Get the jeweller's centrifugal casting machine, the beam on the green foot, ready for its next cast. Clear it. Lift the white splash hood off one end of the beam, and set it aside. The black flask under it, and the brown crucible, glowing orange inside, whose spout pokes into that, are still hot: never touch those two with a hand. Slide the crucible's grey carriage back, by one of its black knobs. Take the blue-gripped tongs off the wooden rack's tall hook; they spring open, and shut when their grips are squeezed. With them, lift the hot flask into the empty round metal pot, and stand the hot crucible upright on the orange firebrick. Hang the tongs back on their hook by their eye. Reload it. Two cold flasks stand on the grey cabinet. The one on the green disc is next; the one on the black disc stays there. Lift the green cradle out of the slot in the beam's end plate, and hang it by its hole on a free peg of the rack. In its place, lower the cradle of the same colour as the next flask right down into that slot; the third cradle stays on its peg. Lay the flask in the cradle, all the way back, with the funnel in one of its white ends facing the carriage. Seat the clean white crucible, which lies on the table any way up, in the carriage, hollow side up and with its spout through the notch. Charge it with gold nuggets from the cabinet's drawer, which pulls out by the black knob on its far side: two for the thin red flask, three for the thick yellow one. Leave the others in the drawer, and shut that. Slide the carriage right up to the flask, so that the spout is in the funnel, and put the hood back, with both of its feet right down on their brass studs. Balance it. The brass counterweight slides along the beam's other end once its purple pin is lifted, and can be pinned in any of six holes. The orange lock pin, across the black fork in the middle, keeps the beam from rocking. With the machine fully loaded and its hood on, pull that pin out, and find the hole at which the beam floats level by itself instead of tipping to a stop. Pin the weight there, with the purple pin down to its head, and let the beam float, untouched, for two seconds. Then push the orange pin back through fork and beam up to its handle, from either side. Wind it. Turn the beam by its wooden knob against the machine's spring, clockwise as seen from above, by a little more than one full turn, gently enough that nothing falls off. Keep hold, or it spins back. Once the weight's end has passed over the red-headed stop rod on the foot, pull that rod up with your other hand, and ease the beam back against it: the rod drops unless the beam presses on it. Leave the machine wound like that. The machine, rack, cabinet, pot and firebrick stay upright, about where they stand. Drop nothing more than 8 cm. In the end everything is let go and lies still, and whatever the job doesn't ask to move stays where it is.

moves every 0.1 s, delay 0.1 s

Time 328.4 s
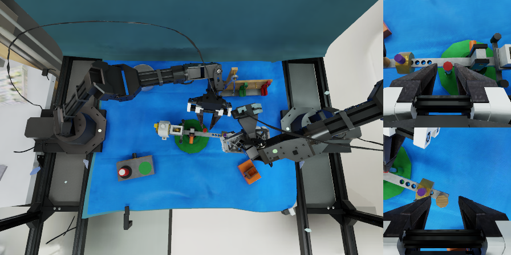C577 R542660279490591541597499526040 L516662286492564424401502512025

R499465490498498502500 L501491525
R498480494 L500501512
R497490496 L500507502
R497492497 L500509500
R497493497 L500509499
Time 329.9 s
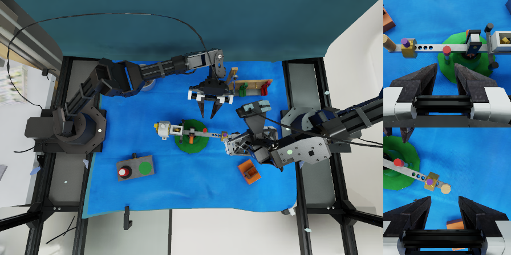C577 R542651276488591539596501527040 L516660292492564423401500511025

hold
hold
hold
hold
hold
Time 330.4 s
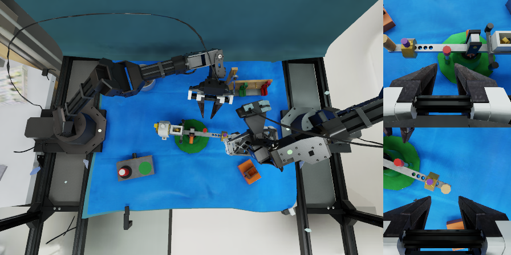C577 R542651276488591539596501527040 L516660292492564423401500511025

hold
hold
hold
hold
hold
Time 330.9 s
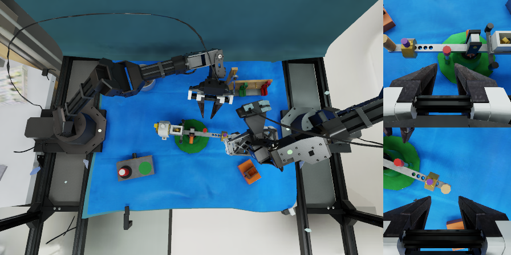C577 R542651276488591539596501527040 L516660292492564423401500511025

done
